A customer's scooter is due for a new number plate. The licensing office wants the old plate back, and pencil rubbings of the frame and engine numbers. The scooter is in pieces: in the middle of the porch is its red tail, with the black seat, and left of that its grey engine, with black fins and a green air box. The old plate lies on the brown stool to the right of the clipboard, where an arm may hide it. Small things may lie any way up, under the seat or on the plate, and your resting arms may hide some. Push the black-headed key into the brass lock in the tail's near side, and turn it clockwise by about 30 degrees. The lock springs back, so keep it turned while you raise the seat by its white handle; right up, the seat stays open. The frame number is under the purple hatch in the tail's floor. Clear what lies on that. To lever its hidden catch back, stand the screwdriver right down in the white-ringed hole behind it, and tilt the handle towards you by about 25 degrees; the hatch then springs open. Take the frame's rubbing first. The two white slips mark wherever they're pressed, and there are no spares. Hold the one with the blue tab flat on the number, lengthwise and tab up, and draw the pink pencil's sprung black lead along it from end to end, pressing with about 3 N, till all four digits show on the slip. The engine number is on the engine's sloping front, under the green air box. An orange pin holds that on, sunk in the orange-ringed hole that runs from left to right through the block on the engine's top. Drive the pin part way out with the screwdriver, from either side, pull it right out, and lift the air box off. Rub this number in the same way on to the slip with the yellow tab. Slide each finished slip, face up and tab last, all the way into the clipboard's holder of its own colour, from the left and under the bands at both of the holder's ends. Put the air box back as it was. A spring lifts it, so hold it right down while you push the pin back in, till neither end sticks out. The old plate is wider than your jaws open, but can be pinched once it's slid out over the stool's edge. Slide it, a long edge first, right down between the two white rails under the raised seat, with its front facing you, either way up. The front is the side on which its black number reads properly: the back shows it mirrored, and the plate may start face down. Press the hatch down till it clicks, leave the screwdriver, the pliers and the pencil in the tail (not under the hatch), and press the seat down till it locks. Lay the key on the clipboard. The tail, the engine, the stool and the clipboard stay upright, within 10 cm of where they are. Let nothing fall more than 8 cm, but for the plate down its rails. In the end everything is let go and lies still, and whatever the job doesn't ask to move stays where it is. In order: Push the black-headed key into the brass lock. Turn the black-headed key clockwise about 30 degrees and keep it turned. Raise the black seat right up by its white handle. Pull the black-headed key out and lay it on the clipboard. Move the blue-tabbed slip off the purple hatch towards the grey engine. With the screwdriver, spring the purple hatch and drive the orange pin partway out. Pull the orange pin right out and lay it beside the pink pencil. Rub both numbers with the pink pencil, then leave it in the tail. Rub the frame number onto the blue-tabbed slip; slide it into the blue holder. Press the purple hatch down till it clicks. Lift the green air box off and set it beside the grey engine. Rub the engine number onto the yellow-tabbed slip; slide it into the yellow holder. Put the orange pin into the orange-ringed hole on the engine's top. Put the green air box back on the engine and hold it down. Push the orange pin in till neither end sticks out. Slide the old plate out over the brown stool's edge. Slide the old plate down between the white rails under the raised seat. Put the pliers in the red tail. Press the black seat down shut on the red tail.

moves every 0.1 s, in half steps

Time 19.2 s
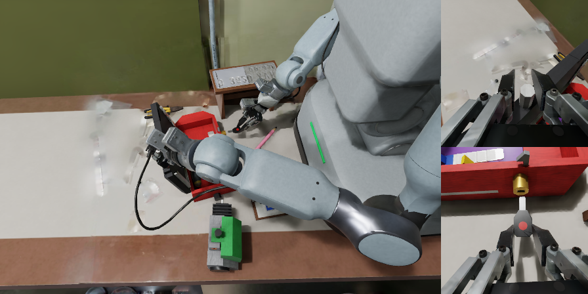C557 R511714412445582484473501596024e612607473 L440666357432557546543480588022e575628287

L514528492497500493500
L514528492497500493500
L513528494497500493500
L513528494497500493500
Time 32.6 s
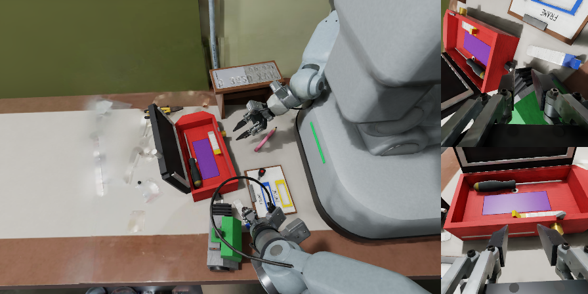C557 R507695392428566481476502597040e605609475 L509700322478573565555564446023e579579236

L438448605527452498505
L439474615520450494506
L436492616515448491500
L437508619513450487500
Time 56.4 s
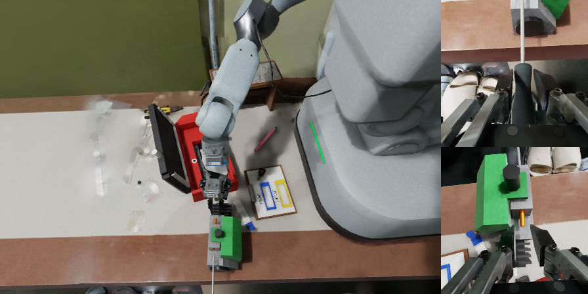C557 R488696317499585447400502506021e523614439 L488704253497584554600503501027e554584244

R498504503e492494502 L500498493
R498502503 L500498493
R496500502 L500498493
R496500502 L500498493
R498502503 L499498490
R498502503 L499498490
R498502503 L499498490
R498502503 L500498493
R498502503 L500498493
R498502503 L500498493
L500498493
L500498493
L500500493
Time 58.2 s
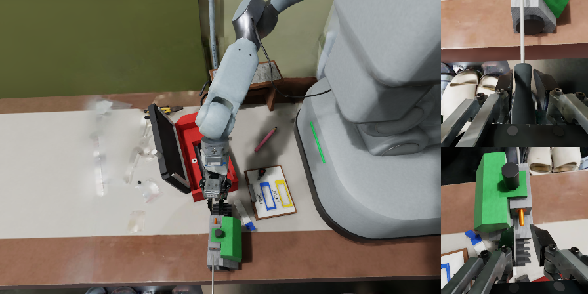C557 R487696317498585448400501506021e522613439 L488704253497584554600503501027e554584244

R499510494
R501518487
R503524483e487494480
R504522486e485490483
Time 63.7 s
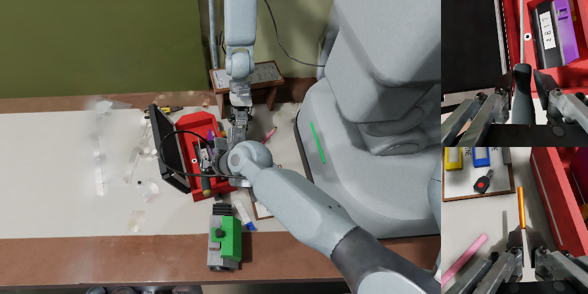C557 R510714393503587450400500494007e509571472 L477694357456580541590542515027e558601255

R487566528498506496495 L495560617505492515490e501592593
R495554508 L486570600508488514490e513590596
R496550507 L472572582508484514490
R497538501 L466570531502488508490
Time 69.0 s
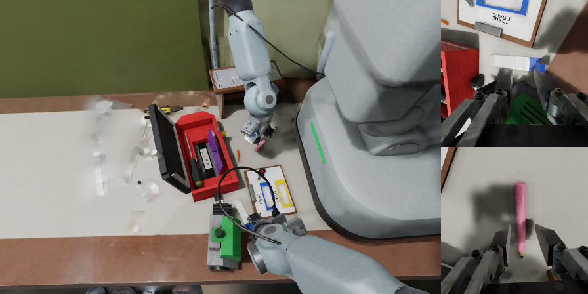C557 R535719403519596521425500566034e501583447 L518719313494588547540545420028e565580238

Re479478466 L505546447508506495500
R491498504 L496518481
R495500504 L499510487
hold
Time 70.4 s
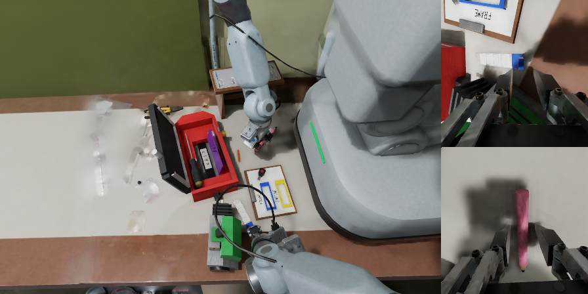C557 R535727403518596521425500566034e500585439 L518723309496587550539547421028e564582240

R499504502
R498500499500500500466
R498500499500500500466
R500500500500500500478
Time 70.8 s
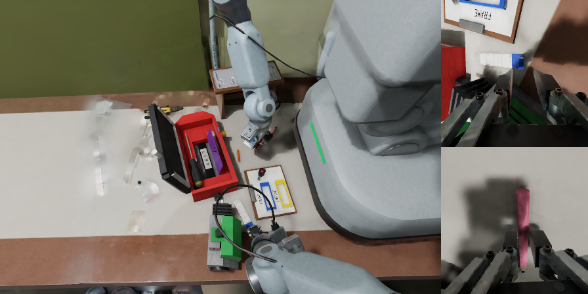C557 R535727403518596521425500566013e500585439 L518723309496587550539547421028e564582240

R500500500500500500488
R500500500500500500488
R500500500500500500488
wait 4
L500508507
L500516512
L500526519
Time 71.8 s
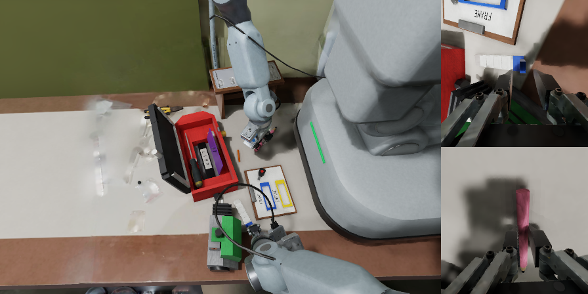C557 R535727403518596521425500566013e500585439 L518725311496587550539547421028e563584241

L498534518
L500528514
L500520507
L497510501
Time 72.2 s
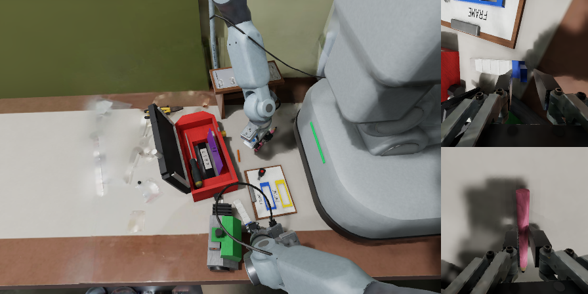C557 R535728403518596521425500566013e500585439 L518730313496587550539547421028e562587243

hold
L498500499500500500473
L500500500500500500473
L500500500500500500484
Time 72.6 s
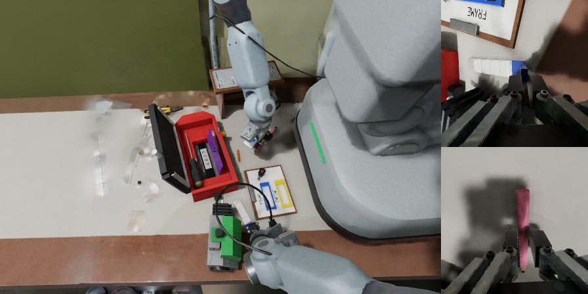C557 R535728403518596521425500566013e500585439 L518730313497587550539547421007e561587243

L500500500500500500494
L500500500500500500494
L500500500500500500494
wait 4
R498486499 L498484499
R498474499 L498470499
R484438495499498509490 L491428511502502501494
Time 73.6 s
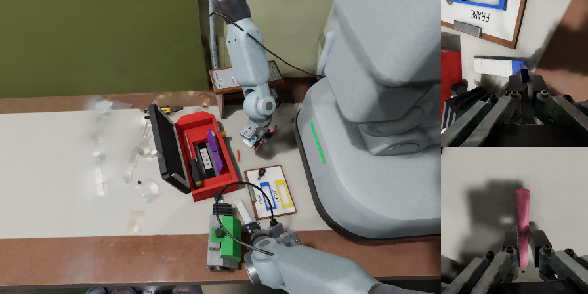C557 R534724404517596522424498566013e499582440 L519726313497587549539546421008e562585242

R472408492499494516490 L482394524503506502494
R455392481494492525490 L466374547505508503494
R442388475490490531490 L462370561505510503494
R436390474486490529490 L455372575503510502494
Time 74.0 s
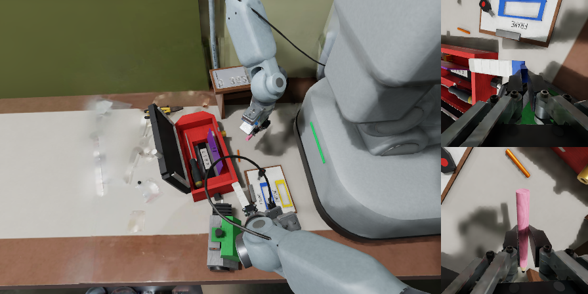C557 R522703401496598518423485562013e496568446 L514703321500586550535547419008e563575237

R434394470485490528490e500434549 L450380579502508504494
R423398468481492530490e509440560 L442392591502508504494
R425402462475494529490 L440406599501508503494
R417406462471500531490 L429432609497506505494
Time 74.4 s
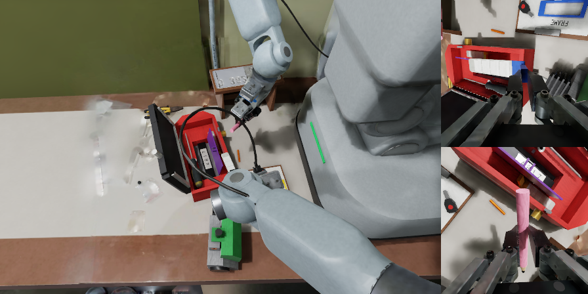C557 R505682394473596502424477561013e497557457 L503684339502587550531547417008e555576241

R416410461468506532490 L422454612497504505494
R414422460461518535490 L423496610499506502494e414560573
R409430457455528538490e543528567 L418532597e419568586
R427454466454538539490e537574542 L429576576500502500494
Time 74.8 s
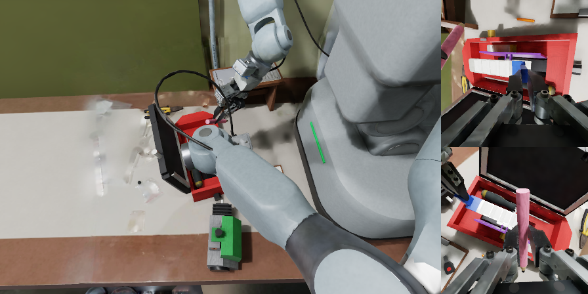C557 R486666385444581481442479578013e503557468 L488685362503587549526547416008e538586255

R442474473454548539490 L435602554502504501494
R466500483461550535490 L460606522
R472510487467550534490 L483596501
R490520494476542523490e537626467 L495584492
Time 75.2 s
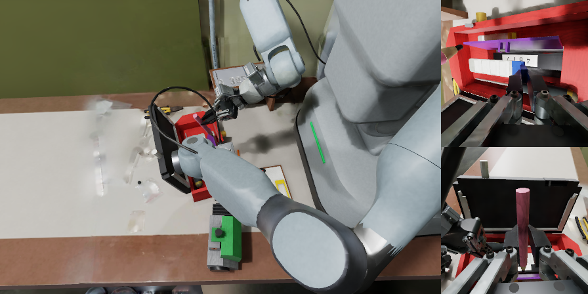C557 R478664381419557486478492597013e509581464 L481704368503587550525548416008e532596268

R495520497482532517490e612652525 L500574496
R498520503485534516490 L500572496
R503530518484540514490 L499570494
R508538517481546519490 L500554493
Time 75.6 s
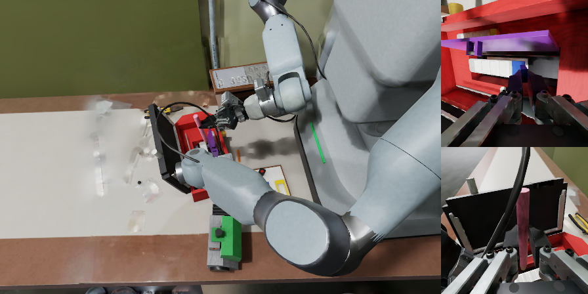C557 R477666380409542500502504600013e537611464 L481718368503587550525548416008e531601274

R509544515481552523490 L500538493
R516568515487538513490e646586419 L499518497e488496511
R511576512495522504490e590544441 L500506500e485490505
R506572506500510500490 L497500498
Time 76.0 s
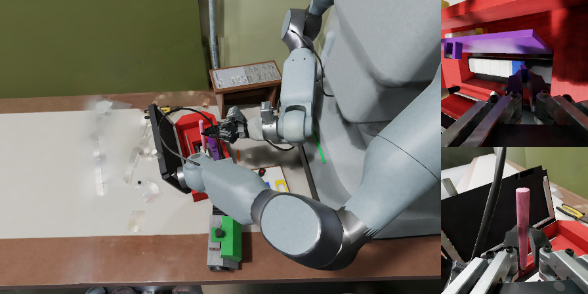C557 R479677380407534517523514596013e564628451 L481722367504587549525547415008e530601276

R503568495 L496498500
R501550498e547514471
R502534497e557514474 L497498501
R507522504 L497498501
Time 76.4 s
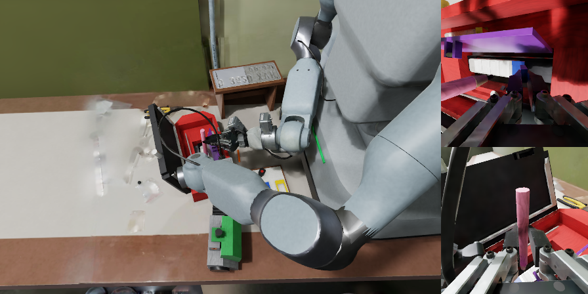C557 R480686380408534518524513596013e571630446 L481722367504587549525547415008e530601276

R501506503 Le492492502
Le492492502
hold
hold
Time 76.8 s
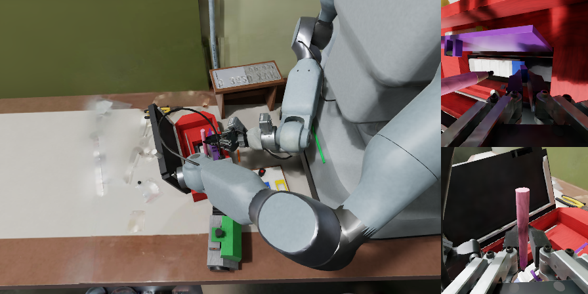C557 R480687380408534518524513596013e572630445 L481722367503587550525547416008e529600276

hold
L499504502500502500494
L499508502
R499508497e533506485 L500514500499500497494
R500518496e540506478 L501520498
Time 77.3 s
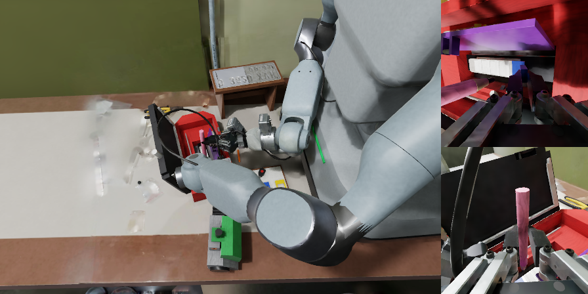C557 R479687378407533517523514596013e574631444 L480723368504587550525547416008e528600278

R510544499 L503518499
R505552496499500497490 L504512498e489494510
R502546497 L504506498e486490508
R501534503e517504477
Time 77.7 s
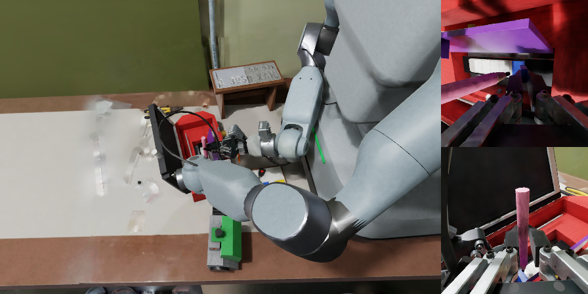C557 R480695377408534517523515596013e576632439 L481725368505587550526547416008e527600279

R502524501e519504481
R506520506
R501510510
R499506513
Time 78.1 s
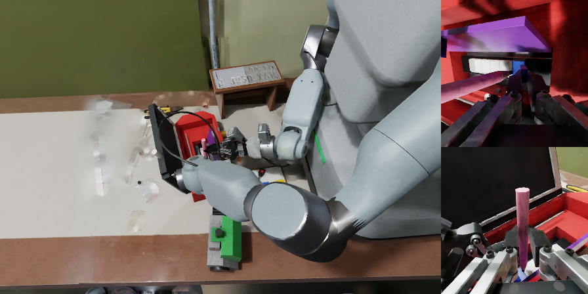C557 R480697377408534517523515596013e578632438 L481725367505587549526547415008e526599279

R496506526 Le490492505
R493506538 Le487490506
R492504542
R493504541
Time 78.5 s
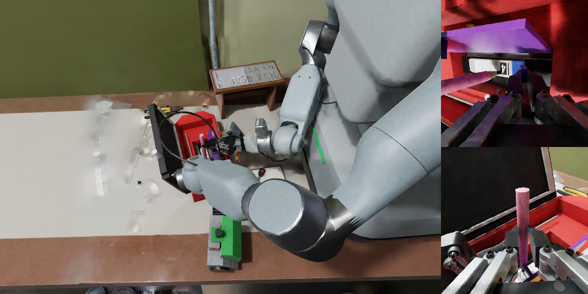C557 R478697383408534517523515596013e578631442 L481725367505587550526547415008e525598280

R494506539e511494521
R493506541e512494522
R495506542
R494506543
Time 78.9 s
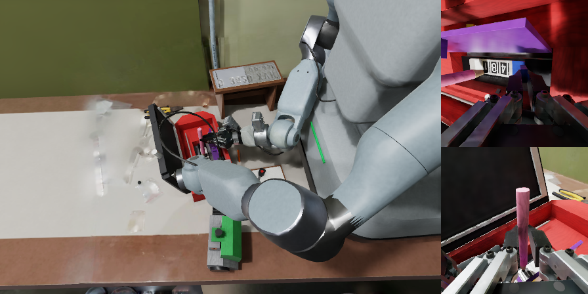C557 R475697390408534517523515596013e579630446 L481725367505587550526547415008e525598280

R495506542
R494504539 Le490492505
R497504531 Le489490507
R499506523
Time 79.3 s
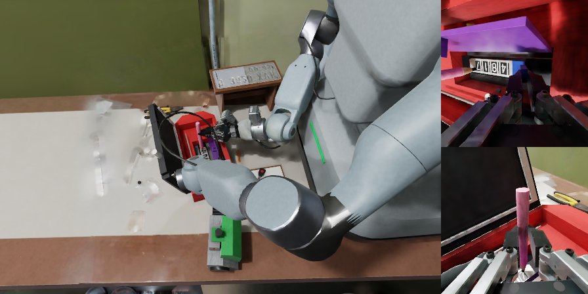C557 R474697396408534517523515596013e579629451 L481725367505587550526547415008e524597280

R503496514e516498505
R502486511e519496507
R498466518
R494450525
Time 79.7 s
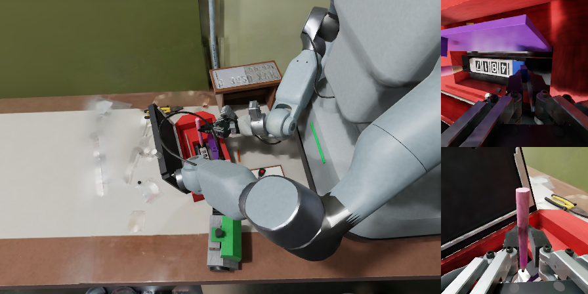C557 R473693399408535517523514596013e581627454 L481725367505587549526547415008e523597280

R494460525
R497474517
R501490510 Le491494506
R501498506 Le491494506
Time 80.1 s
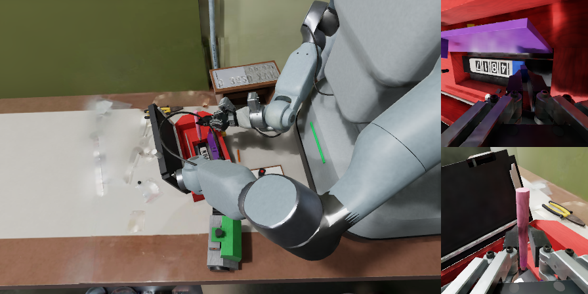C557 R472688402408534517523514596013e582626458 L481725367505587550526547416008e523596280

hold
hold
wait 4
L500486500
L500474500
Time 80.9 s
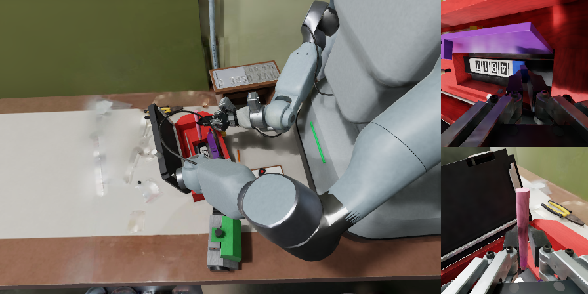C557 R473688402408535517523514596013e582626458 L481724367505587549526547415008e522594279

L498446499
L497424501
L496410507
L499410509
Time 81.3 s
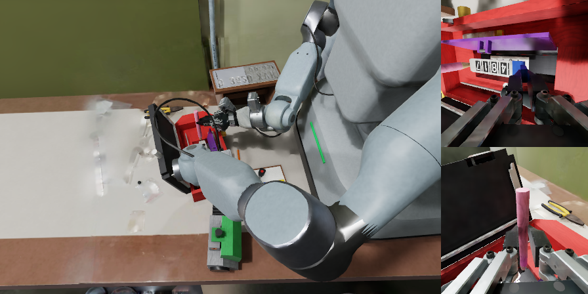C557 R473688402408535517523514596013e582626458 L481710367505587549526546415008e522587272

L500412507
L500412504
R504488500488504497490 L511410490500502500494
R507478500474506493490 L523410474
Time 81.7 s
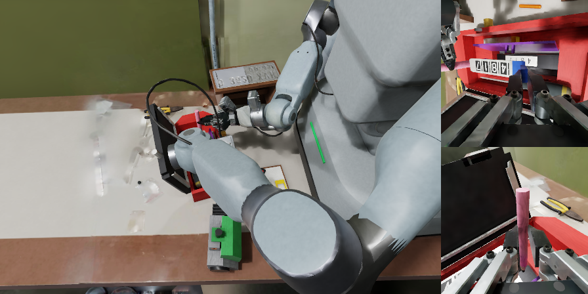C557 R474688403409538517526519595013e583625460 L483692365505587549526546415008e524578263

R509452494451510488490 L551436442502504501494
R511434493432516483490e546474539 L573462418502506501494
R513422487428516483490e553470536 L590488403e589478419
R515428488431514482490 L589496407501506498494e594482427
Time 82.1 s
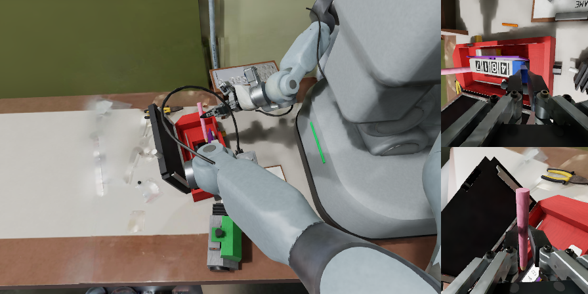C557 R478679401418557504541554573013e591619467 L497686347506587548523546414008e538571248

R516436486435510483490 L588510409501506498494
R515440484440510483490 L584520409
R520454480445508479490e541476517 L588534406501504498494
R524464473446506478490e544480509 L586544408
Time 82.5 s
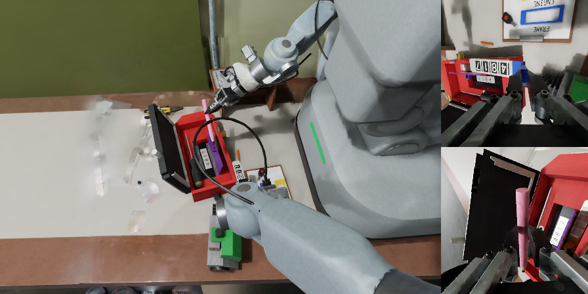C557 R484670396429567480556572541013e596614473 L513690328507587549520547414008e555567237

R538508462456506461490 L583556410499504497494
R548548450467502444490 L581564409
R536576454486502437490 L579574413498502496494
R523594474505502432490 L576580413497502498494
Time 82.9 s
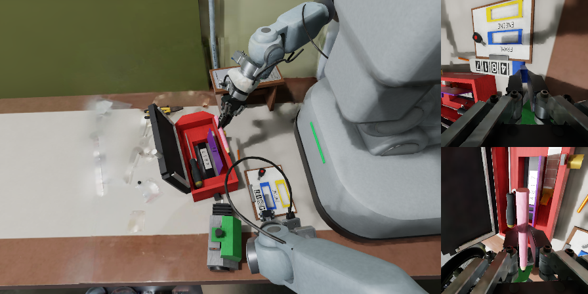C557 R494682387463587468584546528013e590619467 L528703311509587549517547414008e564566234

R517596485508502427490 L572588420498502499494
R513594494509506423490 L573594421497502498494
R492584505507506448490 L562592440
R481576504504504472490 L547586459498502496494
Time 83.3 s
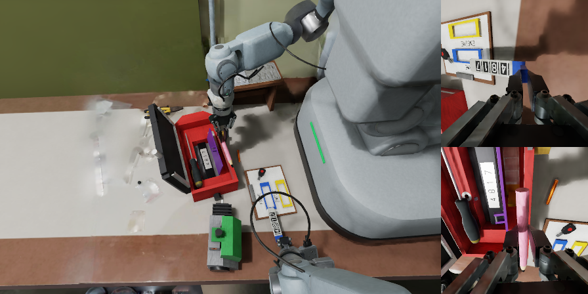C557 R496697385501596471596507527013e569627455 L540719300510587548516547413008e565571235

R492558505502502485490e451492502 L523560482
R491538499e463488517 L508536491
R492518505 L500514500
R497506501 L500504500
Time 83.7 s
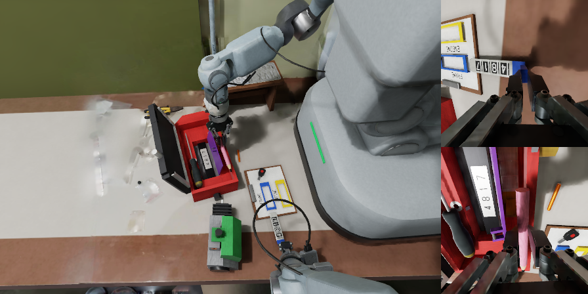C557 R495705385507596472596500527013e562626455 L543727298511587548515546413008e562576238

hold
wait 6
L501502503
L501504506
L501504506
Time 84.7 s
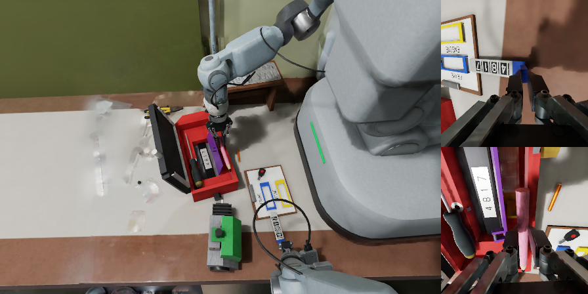C557 R494705385507596472596500526013e562626455 L543728299512587548516546413008e562577238

L500504504
L499504502
hold
L499500502
L498500506
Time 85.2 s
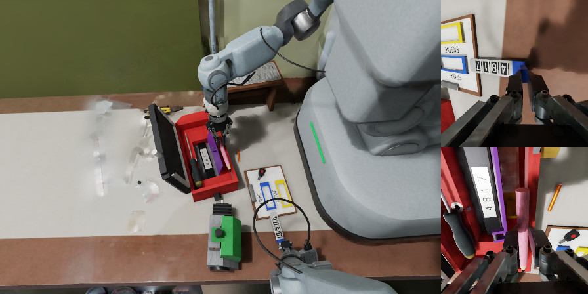C557 R494705385507596472596500526014e562626455 L543728299512587548516546413008e562577238

L497500512
L495500518
L496500526
L496500528
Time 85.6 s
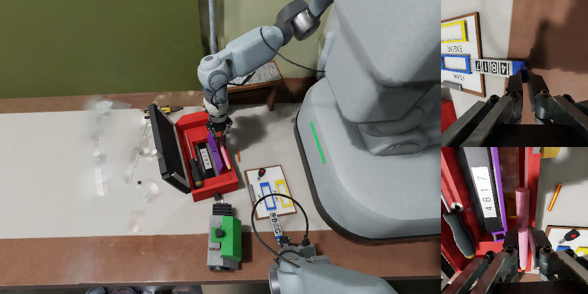C557 R494705385507596472596500526014e562626455 L542728303511587548516546413008e561578239

L496500536
L493500541
L493500545
L493500545
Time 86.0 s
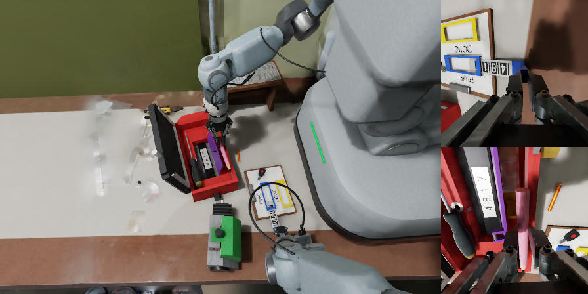C557 R494705385507596472596500526014e562626455 L541729309511587548516546413008e559580240

L494500543
L494498543
L495498542
L495500542502500501494
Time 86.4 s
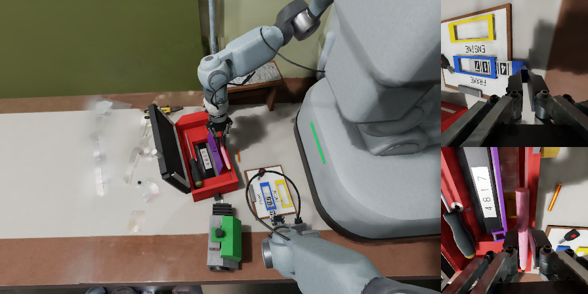C557 R494705385507596472596500526014e562626455 L540729317511587548516546413008e557582242

L495500537
L495500535
L495500530
L497500527e503514507
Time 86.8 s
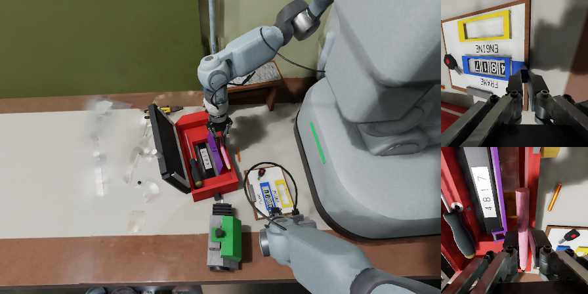C557 R494705385507596472596500526014e562626455 L538729325511587548516546413008e555585244

L498500518e505510503
L499500513
L500500507
L500500504
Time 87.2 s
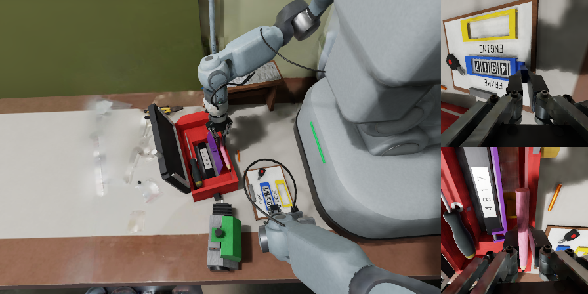C557 R494705385507596472596500526014e561626455 L538729327511587548516547413008e555586245

hold
hold
R491500499 L501500503502500501514
R482502495 L501500503502500501513
R460502489 L500490496500500500510
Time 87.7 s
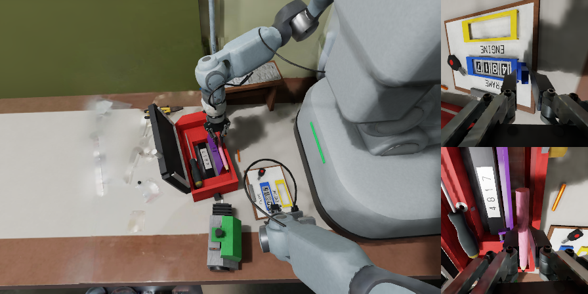C557 R492705385507596472597500526014e560626454 L538729327511586549516547413017e555586245

R446504485e439488492 L496480488
R439514485e433484491 L492460476
R438526494 L490442468
R448538493 L467424463500482493500
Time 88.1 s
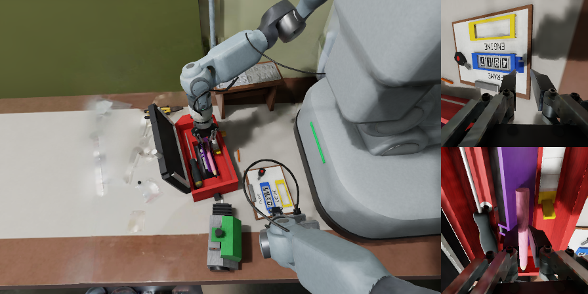C557 R481708381507596472596500527014e548624450 L538722322511587549516547413019e558580241

R453544492 L448414462500466486500
R469544497e465490485 L425408462497454482508
R482540503e473490495 L420406466498446477508
R494530510 L414406467498446477511
